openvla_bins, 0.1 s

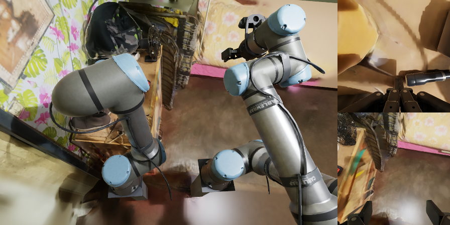R 272 -217 762, -6 1 100, 100 -6 6, 87. L -321 -49 1134, -1 53 85, 100 8 -3, 0. Camera 988, 1 -48 -87

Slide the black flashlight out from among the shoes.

128 128 128 128 128 128 253 133 128 128 128 128 128 1
